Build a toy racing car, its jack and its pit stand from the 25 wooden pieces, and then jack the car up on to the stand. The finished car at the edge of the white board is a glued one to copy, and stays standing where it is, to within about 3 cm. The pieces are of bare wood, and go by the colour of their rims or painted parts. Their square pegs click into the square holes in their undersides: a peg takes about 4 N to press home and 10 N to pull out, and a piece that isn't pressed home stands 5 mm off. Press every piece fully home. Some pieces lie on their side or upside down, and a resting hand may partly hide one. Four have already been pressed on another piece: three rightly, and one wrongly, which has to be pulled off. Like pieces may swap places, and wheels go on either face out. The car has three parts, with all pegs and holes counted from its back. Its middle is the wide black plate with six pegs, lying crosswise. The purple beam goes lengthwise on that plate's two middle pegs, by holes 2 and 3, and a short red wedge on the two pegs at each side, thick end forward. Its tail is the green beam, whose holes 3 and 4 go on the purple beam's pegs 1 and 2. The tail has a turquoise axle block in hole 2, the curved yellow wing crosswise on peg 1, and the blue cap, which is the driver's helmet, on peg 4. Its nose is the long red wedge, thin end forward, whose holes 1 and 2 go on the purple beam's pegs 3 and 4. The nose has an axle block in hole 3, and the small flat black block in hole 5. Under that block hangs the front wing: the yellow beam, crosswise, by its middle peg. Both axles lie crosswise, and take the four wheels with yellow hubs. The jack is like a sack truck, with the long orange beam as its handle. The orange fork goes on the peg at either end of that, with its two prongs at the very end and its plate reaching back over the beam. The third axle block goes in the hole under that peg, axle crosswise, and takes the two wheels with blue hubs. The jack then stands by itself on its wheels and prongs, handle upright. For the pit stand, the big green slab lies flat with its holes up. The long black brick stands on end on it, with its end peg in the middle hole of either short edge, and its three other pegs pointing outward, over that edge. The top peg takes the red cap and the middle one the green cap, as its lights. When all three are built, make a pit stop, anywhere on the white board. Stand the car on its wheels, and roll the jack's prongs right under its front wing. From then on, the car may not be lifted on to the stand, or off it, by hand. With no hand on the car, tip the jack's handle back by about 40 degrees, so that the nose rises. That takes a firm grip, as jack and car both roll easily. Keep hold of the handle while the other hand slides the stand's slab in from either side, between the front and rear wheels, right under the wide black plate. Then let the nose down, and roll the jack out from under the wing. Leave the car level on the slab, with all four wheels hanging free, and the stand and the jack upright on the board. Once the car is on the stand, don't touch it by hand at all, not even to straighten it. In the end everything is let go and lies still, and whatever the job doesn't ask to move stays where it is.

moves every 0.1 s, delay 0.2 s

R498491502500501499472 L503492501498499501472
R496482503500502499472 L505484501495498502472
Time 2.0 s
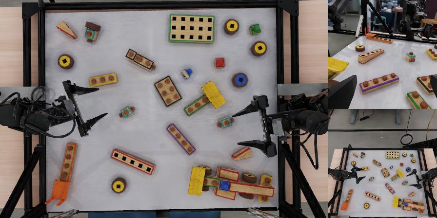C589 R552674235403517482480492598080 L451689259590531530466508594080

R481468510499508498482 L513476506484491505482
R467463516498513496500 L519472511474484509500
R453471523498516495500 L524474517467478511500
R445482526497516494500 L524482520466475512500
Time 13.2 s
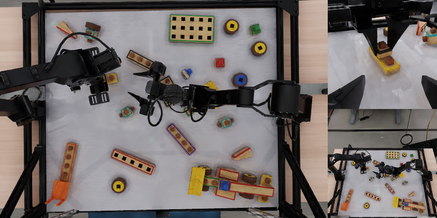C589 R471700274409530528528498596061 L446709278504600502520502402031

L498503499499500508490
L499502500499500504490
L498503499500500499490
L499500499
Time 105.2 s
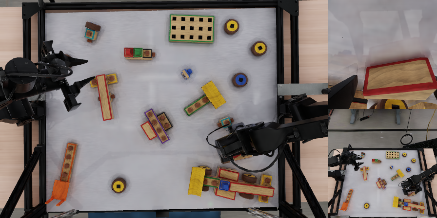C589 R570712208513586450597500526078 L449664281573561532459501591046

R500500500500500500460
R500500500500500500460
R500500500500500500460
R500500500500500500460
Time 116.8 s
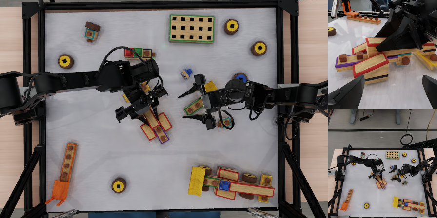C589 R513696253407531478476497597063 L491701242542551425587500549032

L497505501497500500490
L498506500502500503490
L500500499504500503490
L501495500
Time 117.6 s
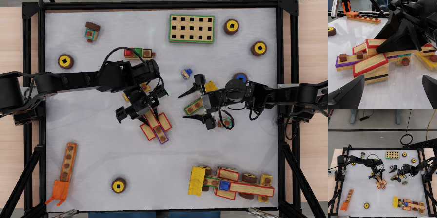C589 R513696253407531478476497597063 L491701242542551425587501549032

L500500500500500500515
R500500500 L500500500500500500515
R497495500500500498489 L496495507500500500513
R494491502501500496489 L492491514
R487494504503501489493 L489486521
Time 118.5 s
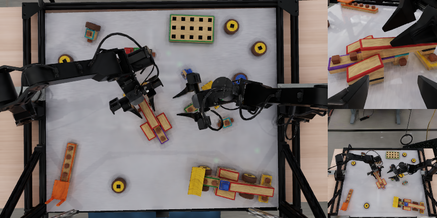C589 R507695254416552482478498597052 L485694251542553426586502551045

R507512501510498466500 L460475517518463516500
R519511500512496464500 L463476518514455510500
R528509501514494462500 L465477522510453503500
R539506502515490460500 L468477524504453495500
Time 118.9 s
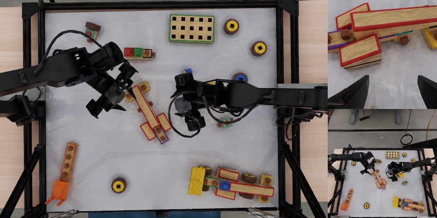C589 R510700255449585490472495596052 L469683259555575464553502585045

R545502503515487458500 L469476524502454490500
R545503505514487462500 L474473522498460486500
R541504507512487466500 L477470519496467485500
R528509506507491478500 L485475511497481490500
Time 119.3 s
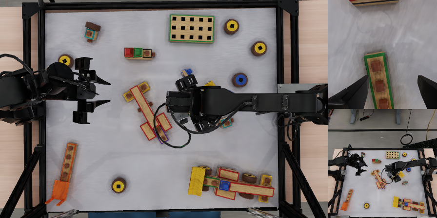C589 R528701256502600506452496588052 L457673268573568508492497600045

R517512504504495488500 L492480506499490495500
R507509502502498496500 L497489502500497499500
R502503501 L500495500
hold
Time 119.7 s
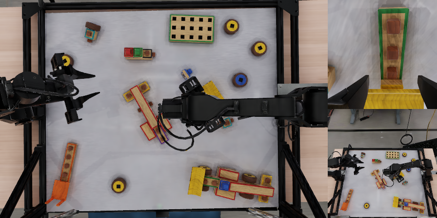C589 R536705259521597515444500583052 L452664270577561520474501597045

hold
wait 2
R503510502
R505521503
R505524504
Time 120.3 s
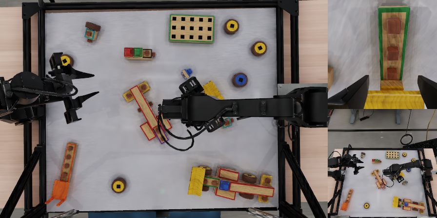C589 R537705259522596515444500583052 L452664270576561520474501596045

R503521503
R502512502500500499460
R501504500500500499460
R500500500500500500461
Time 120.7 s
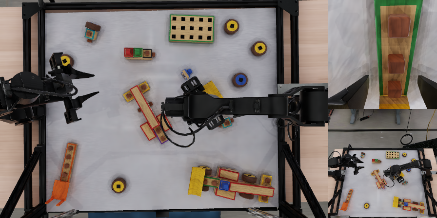C589 R538714260522596515444500583040 L452664270576561520474501596045

R501500500500500500470
R500500500500499500470
R501500500500499500470
hold
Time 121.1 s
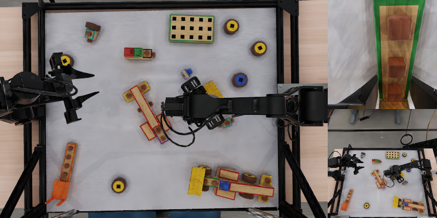C589 R539714260522596515444500583031 L452664270576561520474501596045

hold
hold
hold
hold
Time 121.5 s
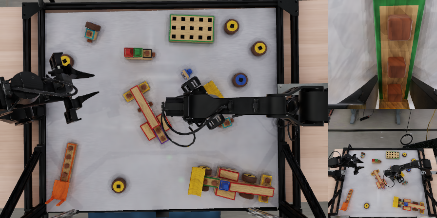C589 R539714260522596515444500583031 L452664270576561520474501596045

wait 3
R501489499500499500490
R502479498500497500490
R507470486500480501490
R514468475499465501490
R519473470500454501490
R522480471500452501490
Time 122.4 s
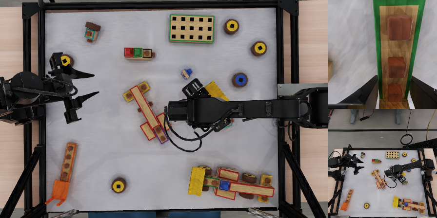C589 R541703255517597519425500566031 L452664270576561520474501596045

R524488474502452501490
R523492475502451501490
R521500480503457501490
R519506483503463500490
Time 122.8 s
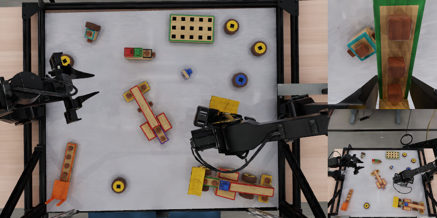C589 R551697246501597525400500505031 L452664270576561520474501596045

R512512490502476500490
R506514494501486500490
R503509498500495500490
R501503499
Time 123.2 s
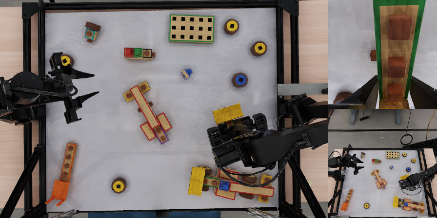C589 R556701242492597525405500468031 L452664270576561520474501596045

hold
hold
hold
hold
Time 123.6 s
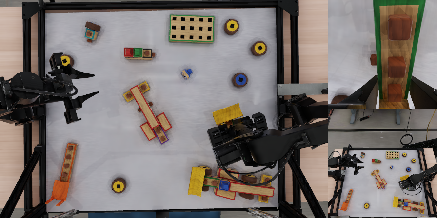C589 R556702242491597525406500467031 L452664270576561520474501596045

R500501500
R500502499501499500490
R500503500
R500503499
R499503500
R500504500
R500505500
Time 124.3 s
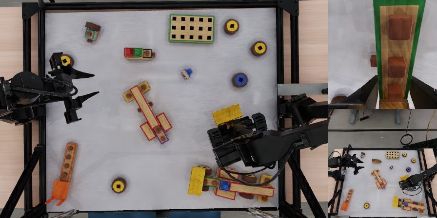C589 R556703242491596525406500466031 L452664270576561520474501596045

R500504500
R500506501
R500507500
R500509500
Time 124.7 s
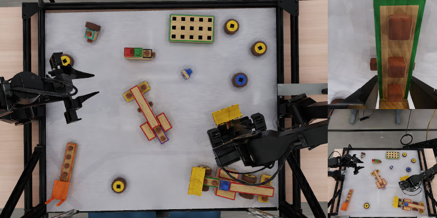C589 R557704242491596525406500466031 L452664270576561520474501596045

R501510500
R501507500
R502505501
R501500501
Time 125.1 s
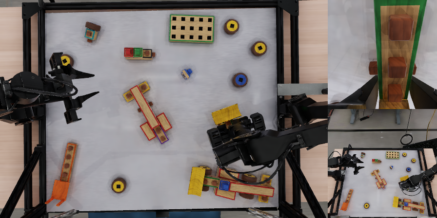C589 R556706242489596525406499466031 L452664270576561520474501596045

R500496501
R500497501
hold
hold
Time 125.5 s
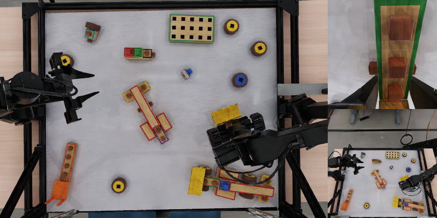C589 R556706242491596525406500466031 L452664270576561520474501596045

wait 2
R500500500500500500515
R500500500500500500515
R501492498500500500514
R502483496
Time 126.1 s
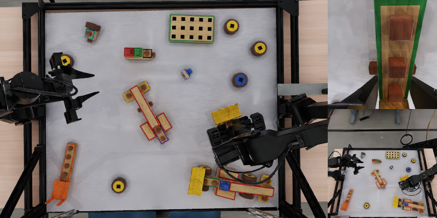C589 R557706242491596525406500466043 L452664270576561520474501596045

R503475493
R504472491498500500500
R507484480487500496507
R510496470477499493507
